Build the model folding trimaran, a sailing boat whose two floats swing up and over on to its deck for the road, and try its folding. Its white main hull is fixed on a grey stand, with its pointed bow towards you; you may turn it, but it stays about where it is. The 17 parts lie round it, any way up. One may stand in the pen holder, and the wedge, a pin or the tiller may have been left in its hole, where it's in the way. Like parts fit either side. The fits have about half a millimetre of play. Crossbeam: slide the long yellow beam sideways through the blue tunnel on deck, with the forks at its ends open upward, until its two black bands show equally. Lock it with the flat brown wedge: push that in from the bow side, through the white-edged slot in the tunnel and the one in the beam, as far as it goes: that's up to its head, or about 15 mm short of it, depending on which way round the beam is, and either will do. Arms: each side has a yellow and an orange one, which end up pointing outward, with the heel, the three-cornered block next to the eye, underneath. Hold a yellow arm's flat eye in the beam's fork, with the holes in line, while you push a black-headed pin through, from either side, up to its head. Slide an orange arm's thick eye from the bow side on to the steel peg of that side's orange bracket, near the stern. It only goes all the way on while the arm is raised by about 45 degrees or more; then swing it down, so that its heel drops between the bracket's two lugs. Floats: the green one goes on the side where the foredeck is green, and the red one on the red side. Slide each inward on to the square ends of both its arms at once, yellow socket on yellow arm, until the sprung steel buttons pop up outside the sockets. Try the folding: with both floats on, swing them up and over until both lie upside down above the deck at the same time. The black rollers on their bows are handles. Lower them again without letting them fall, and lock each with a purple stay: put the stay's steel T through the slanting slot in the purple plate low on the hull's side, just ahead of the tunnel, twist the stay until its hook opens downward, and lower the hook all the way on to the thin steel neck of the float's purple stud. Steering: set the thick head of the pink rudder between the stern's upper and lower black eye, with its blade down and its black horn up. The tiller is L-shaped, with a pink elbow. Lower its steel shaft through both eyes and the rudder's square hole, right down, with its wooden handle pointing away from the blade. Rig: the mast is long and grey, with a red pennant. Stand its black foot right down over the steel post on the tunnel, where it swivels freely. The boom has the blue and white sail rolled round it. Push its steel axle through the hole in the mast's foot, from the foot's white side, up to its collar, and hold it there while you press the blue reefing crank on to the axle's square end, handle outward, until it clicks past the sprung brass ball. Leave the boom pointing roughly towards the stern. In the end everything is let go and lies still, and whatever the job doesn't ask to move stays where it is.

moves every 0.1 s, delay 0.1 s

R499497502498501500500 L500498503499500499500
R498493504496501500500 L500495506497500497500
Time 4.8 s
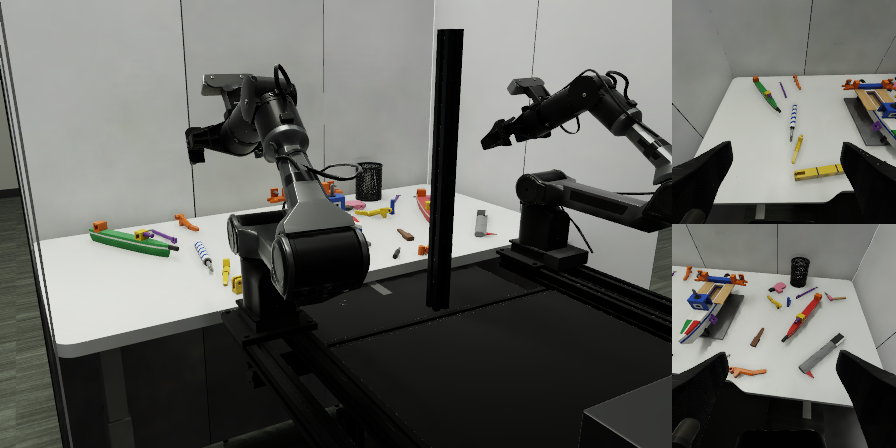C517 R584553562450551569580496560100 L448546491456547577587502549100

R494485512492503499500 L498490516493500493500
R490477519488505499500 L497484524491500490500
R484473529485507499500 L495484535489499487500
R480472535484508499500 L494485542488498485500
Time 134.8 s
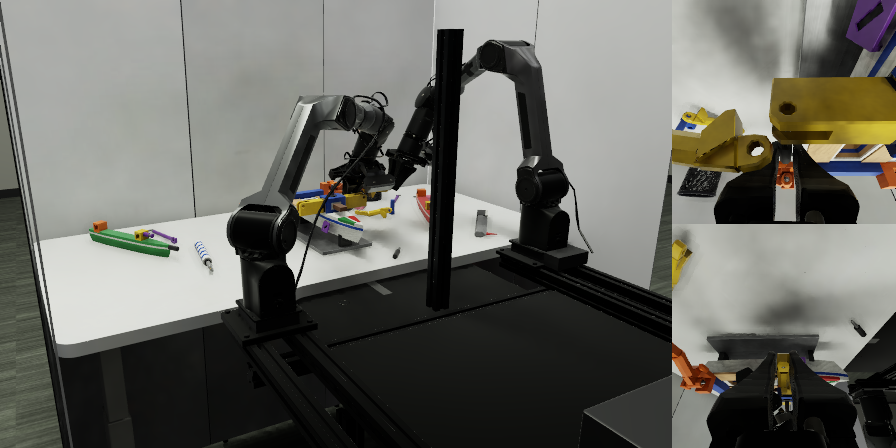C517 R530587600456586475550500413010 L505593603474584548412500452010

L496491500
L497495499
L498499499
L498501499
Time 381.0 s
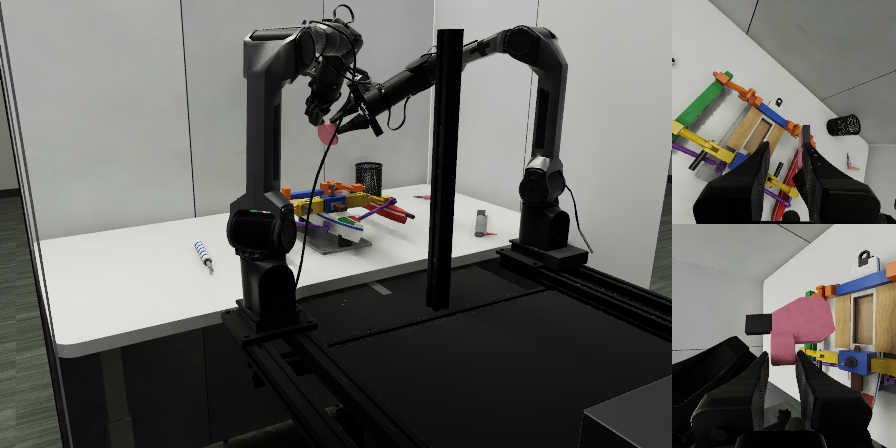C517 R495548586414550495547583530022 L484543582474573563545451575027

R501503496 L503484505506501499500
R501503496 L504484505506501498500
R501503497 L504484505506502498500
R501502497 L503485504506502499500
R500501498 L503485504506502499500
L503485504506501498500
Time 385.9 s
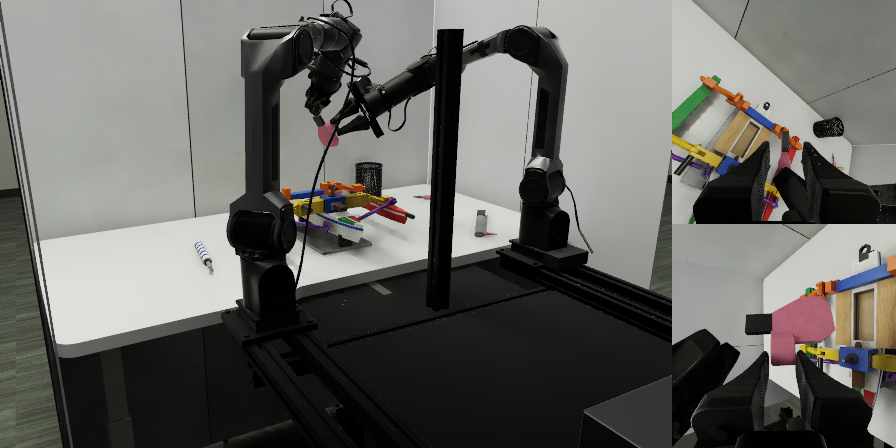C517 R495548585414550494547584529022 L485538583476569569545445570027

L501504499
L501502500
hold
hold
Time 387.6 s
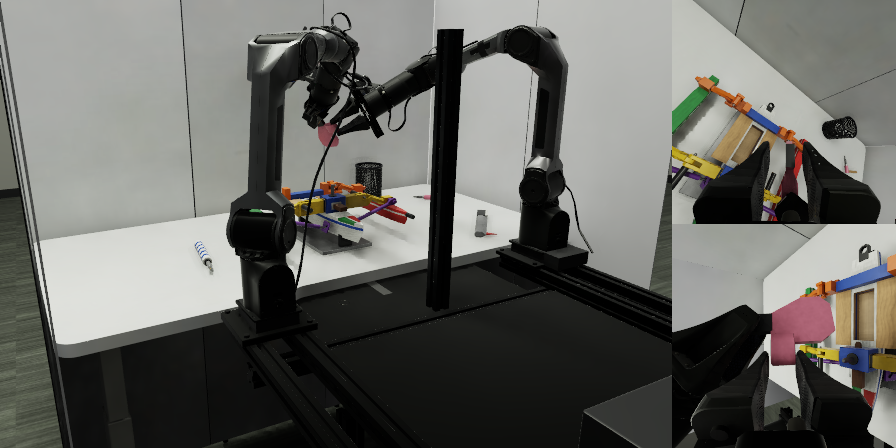C517 R495548585414550494547584529022 L483546590475571566547450572027

L500499505
L500498504
L500498504
L501498503
L501498503
L501498503
L501498503
L500498503
L500498503
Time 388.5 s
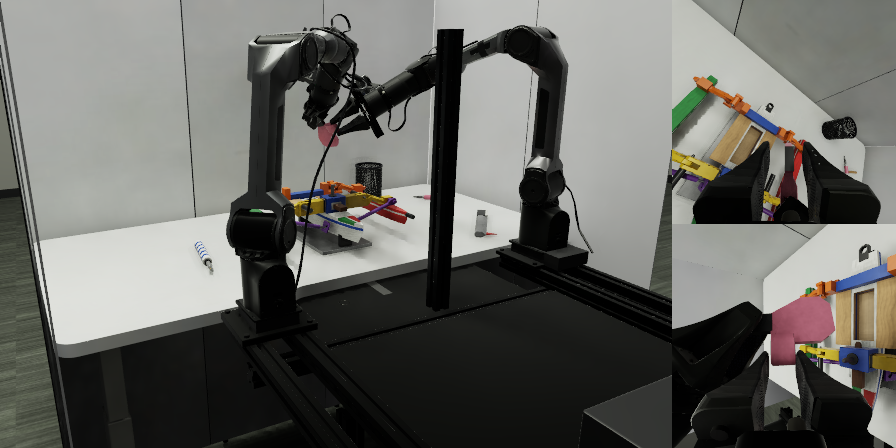C517 R495548585414550494547584529022 L483546590476571566548449572027

L500499502
hold
hold
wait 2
L500499501500500500472
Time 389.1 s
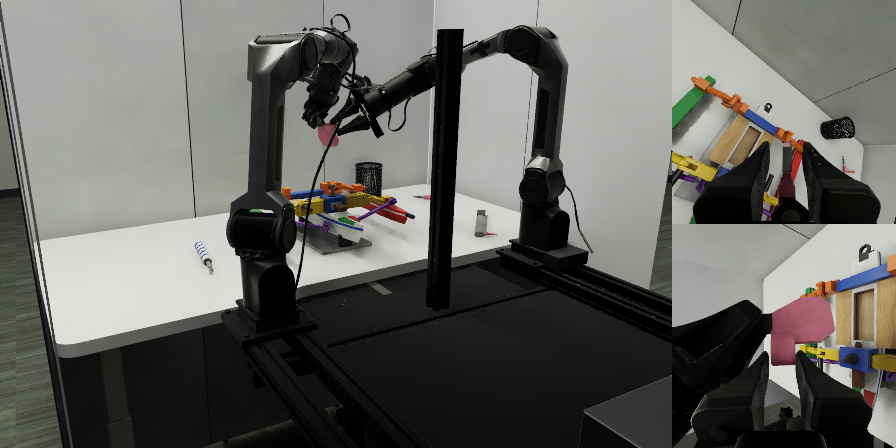C517 R495548585414550494547584529022 L483545590476571567548449571027

L499500501500500500472
L499500500500500500486
L499500500500500500493
L499500500500500500493
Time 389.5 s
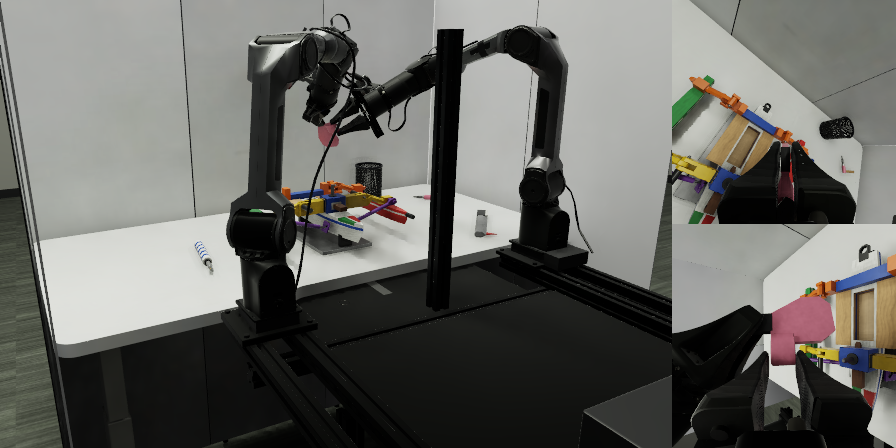C517 R495548585414550494547584529022 L483545591476571567548449571007

L499500500500500500493
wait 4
R500500500500500500514
R500500500500500500514
R500500500500500500512
hold
hold
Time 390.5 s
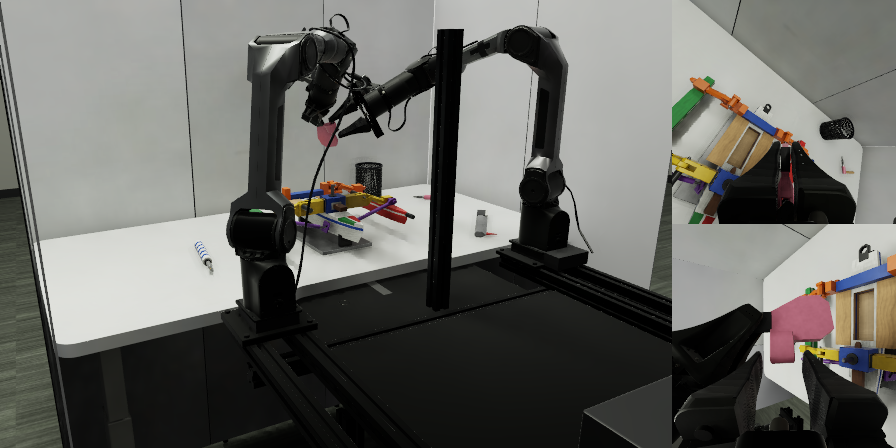C517 R495548585414550494547584529035 L483545591476571567547448571007

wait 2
R505497501
R510494501
R523487502
R534481505
R533485519491508499500
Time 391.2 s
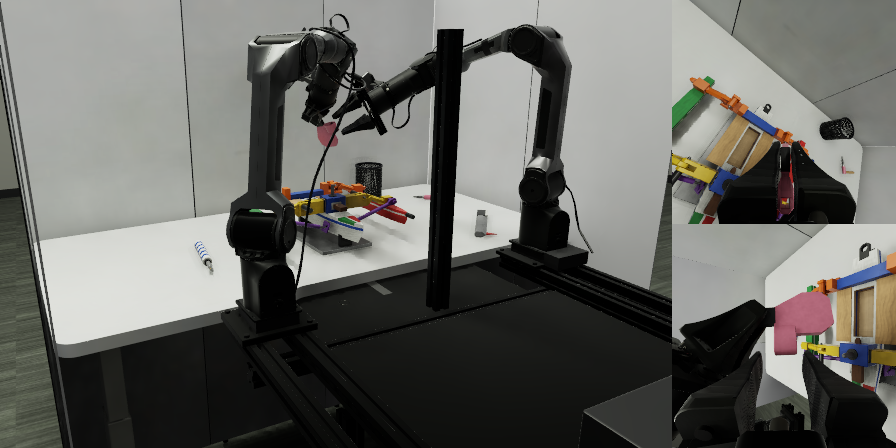C517 R500544585413549493545584529035 L483545591476571567547448571007

R527492531481516498500
R512505543470524497500
R499512550466528498500
R492521553463529499500
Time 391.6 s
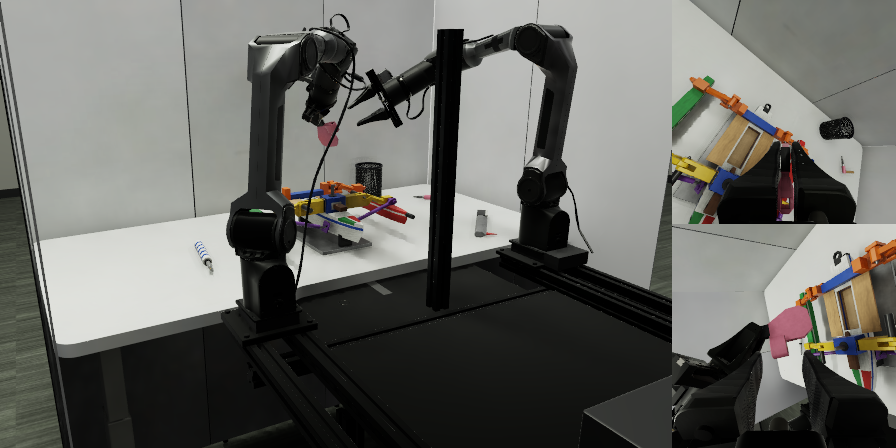C517 R505544595413550497550587495035 L483545591476571567548448571007

R491525555463530499500
R493526557463532501500 L498502507
R494526559463533502500 L496503513499501501493
R496528559464533503500 L500493535503506504493
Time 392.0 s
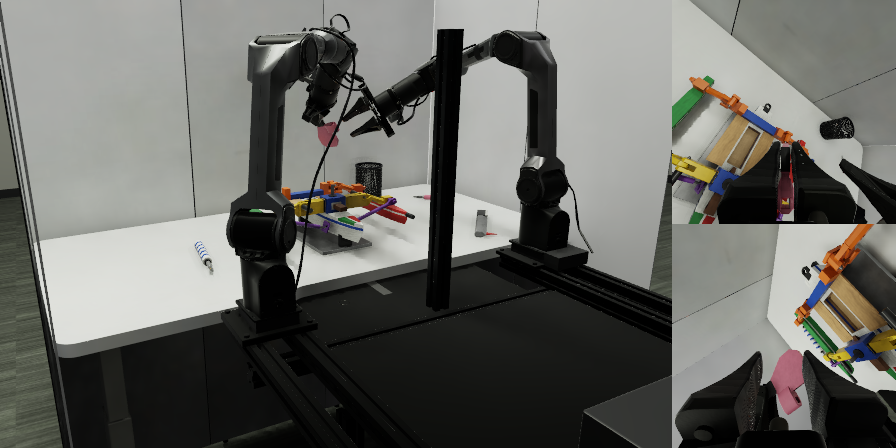C517 R502555613415552504539570440035 L483546593477571567549449571008

R498530558464533503500 L503481553508510506493
R501532556464533503500 L505473565513514509493
R502533554465533504500 L505470568515515511493
R504529548470529504500 L502471565517515513493
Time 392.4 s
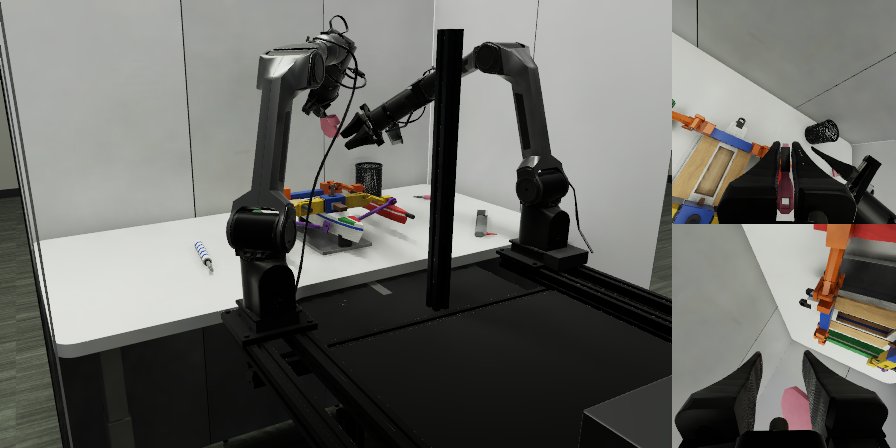C517 R501565626417554511516543411035 L485540612481561577561447558008

R505525542474525504500 L499472561517514514493
R505517531482519503500 L490488557515514519493
R504511524488514503500 L483503555512513523493
R503505516494509502500 L477534545504511524493
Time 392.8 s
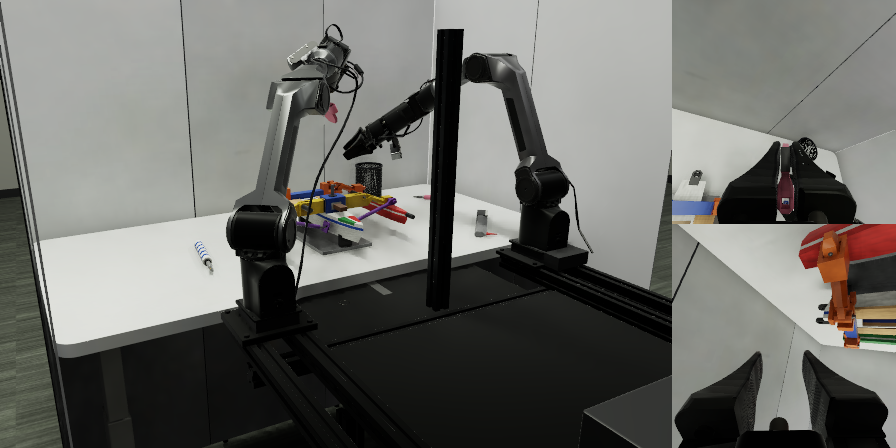C517 R502573635418556516495520402035 L484535632484544588580453538008

R503501512497506501500 L473557535496509523493
R503499510499504501500 L474572522489507519493
R503499509500503500500 L474576514486506517493
R503499509 L475575506484506514493
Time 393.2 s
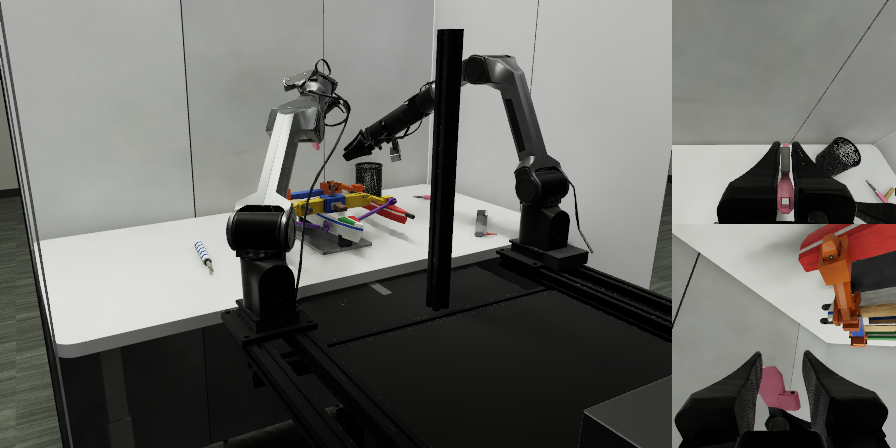C517 R502573636418555517492518402035 L475558640482550585592477533008

R503500509500503500500 L474576502484505512493
R503500509500503500500 L477568498485505510493
R504501508 L478560496487504508493
R504500508 L483544496491503505493
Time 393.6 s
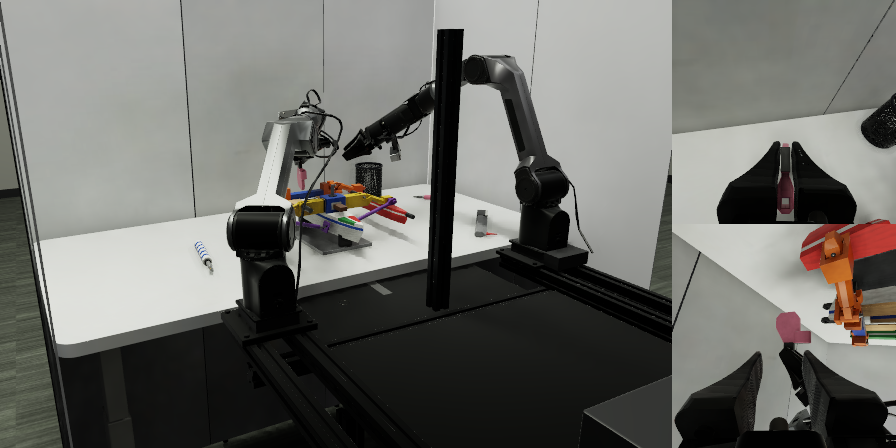C517 R502573637418555517492518402035 L468582639479563575595496530008

R504500508501503500500 L487532496493502504493
R504501508 L490520498496501502493
R504500508 L492515498497501501493
R504501507 L494508499
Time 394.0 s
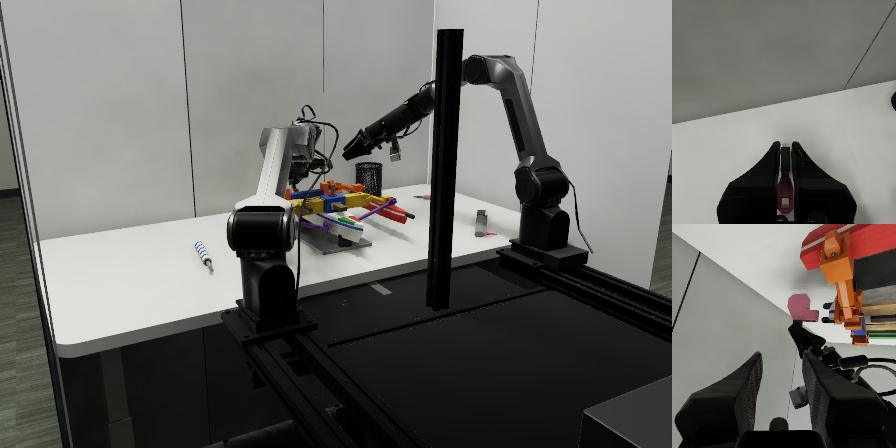C517 R502573637418555517492518402035 L465592638479567571596501528008

R504501507 L495504500
R504501507 L496500501
R504501507 L497499501
R504501507 L497499501
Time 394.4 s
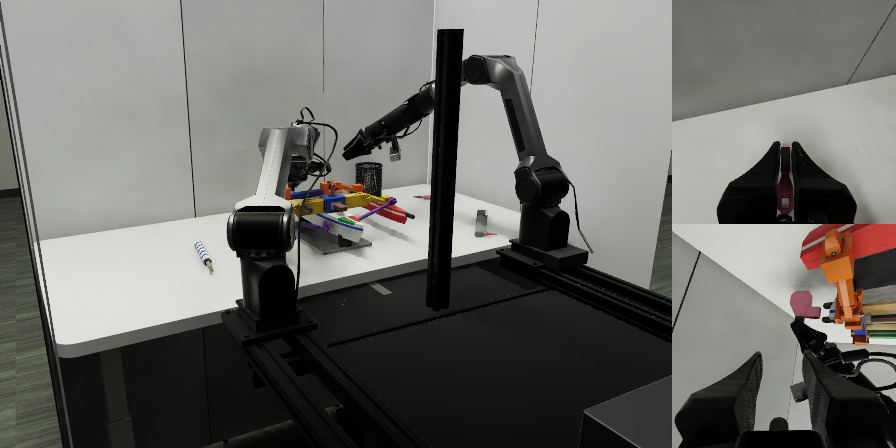C517 R502573637418555518491518402035 L465593637479568570596502527008

R504501507 L497499501
R503501506 L496499501
R502501504 L496499501
R501501502 L497499501
L497499501
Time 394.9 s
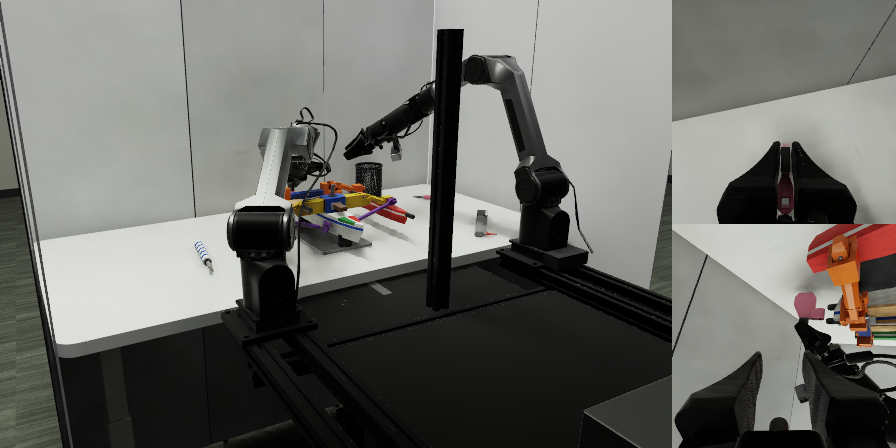C517 R503573638419555519490518402035 L464593637479568570596501527008

L498499501
L498499501
L498499501
L498499501
L498499501
L498499501
L498499501
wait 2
L500498501
L500498501
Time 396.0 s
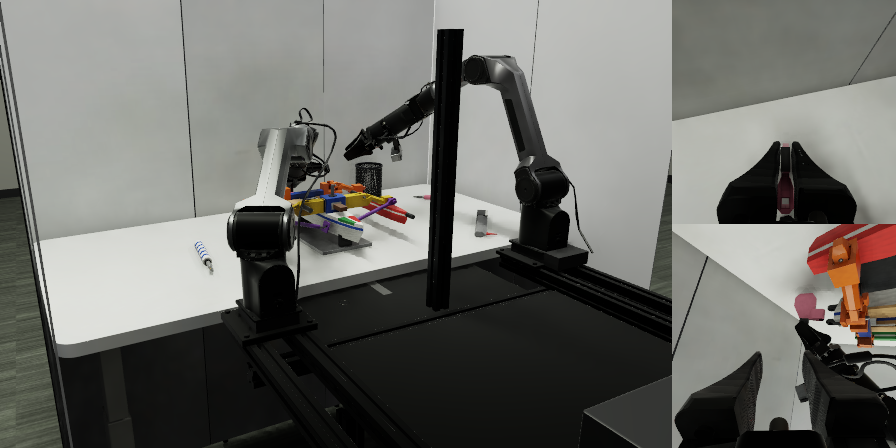C517 R503573638419555519490518402035 L464593638479568570596501528008

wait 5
L500501500
L501501498
L501501496
L502501495
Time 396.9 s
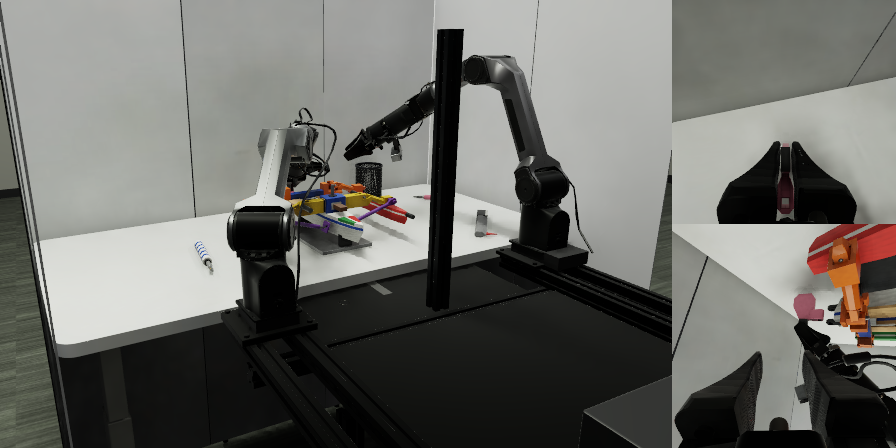C517 R503573638419555519490518402035 L464595637480569569596501527008

L502496495
L502491496
L503492495
L503494492
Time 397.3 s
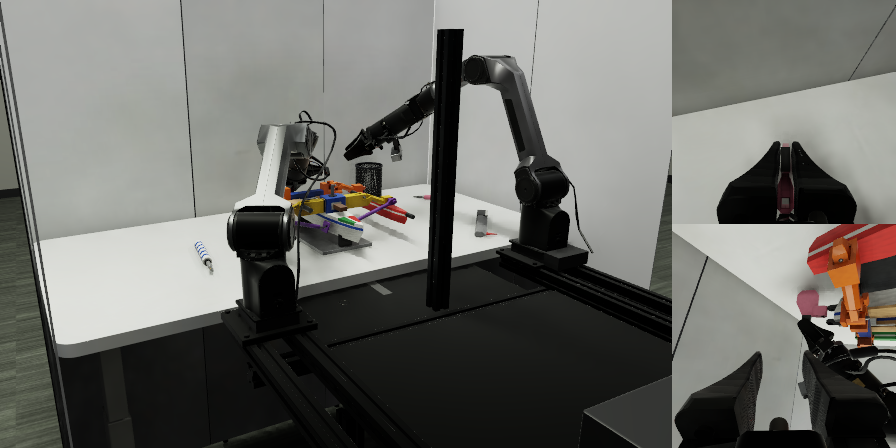C517 R503573638419555519490518402035 L464595636480568571596500527008

L504495490
L500500500500500500493
L500500500500500500493
hold
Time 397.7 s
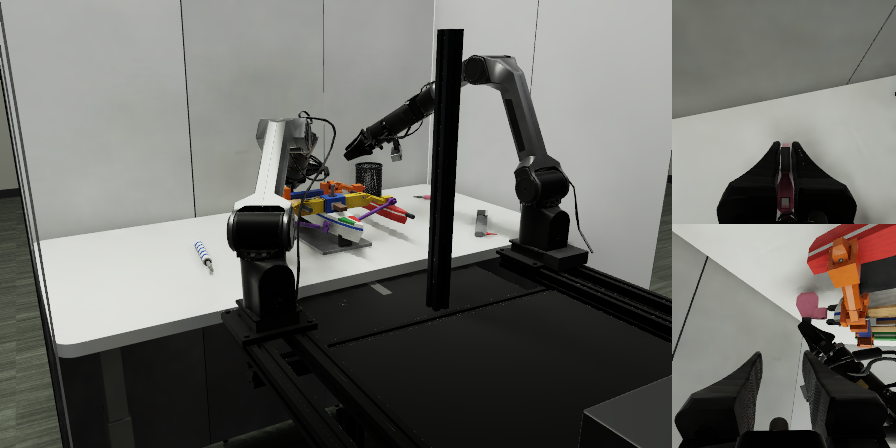C517 R503573638419555519490518402035 L464593636480566572596500527008

L501502498
L501501498
hold
hold
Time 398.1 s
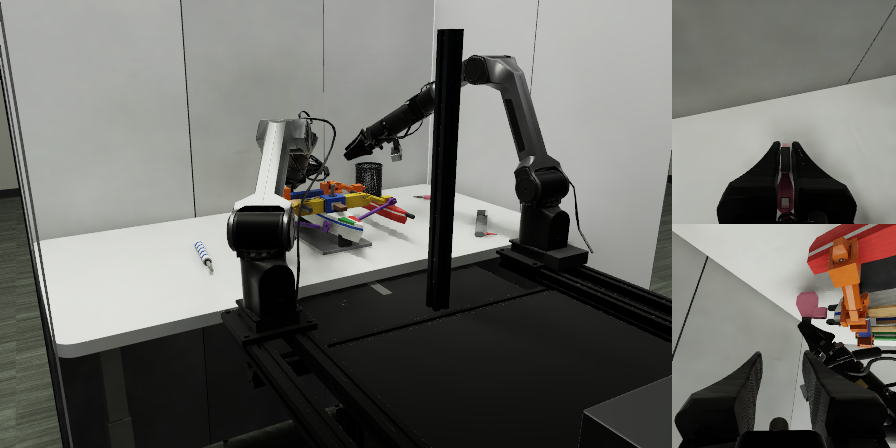C517 R503573638419555519490518402035 L464594636480567572596500527008

hold
hold
hold
hold
hold
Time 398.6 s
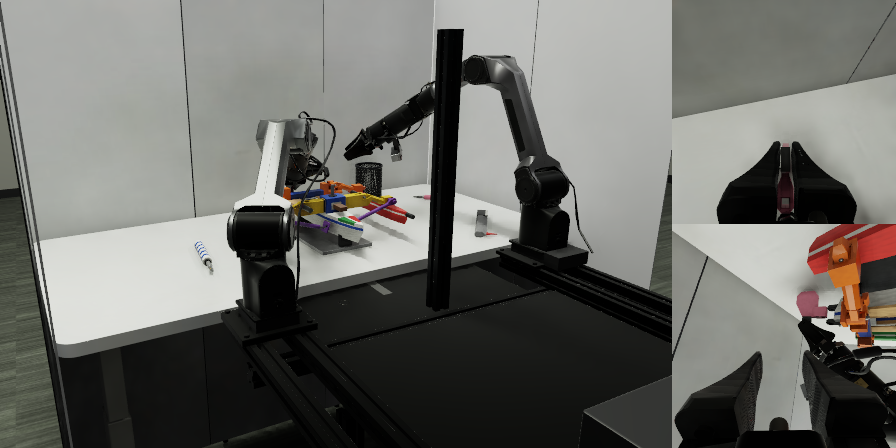C517 R503573638419555519490518402035 L464594636480567572596500526008

L501499500
L501499500
L501498500498499500493
L501497501
L502498501
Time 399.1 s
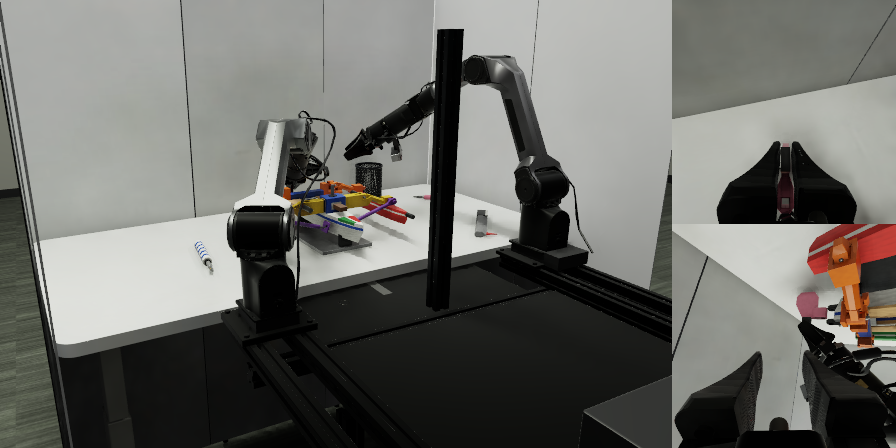C517 R503573638419555519490518402035 L464592636480567572596500528008

L502502500497500500493
L502506500497500501493
L502506499
L502506500
